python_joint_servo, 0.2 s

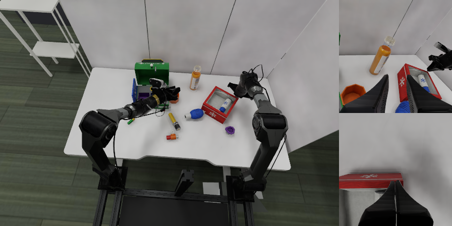R joints 4 119 -94 -11 57 41, 470 -309 115, 27 -13 -95, -52 -85 -3, 0. L joints -26 99 -50 28 -35 -48, 409 40 210, 71 -66 -24, -50 -72 48, 25. Camera -136 40 961, 48 2 -88, 8 -100 2
right.servo_j([0.062, 2.075, -1.640, -0.189, 0.991, 0.715])
right.gripper.move(0.000)
left.servo_j([-0.461, 1.731, -0.865, 0.491, -0.609, -0.830])
left.gripper.move(0.025)

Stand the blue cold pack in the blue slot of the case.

right.servo_j([0.070, 2.073, -1.630, -0.174, 0.979, 0.716])
left.gripper.move(0.026)
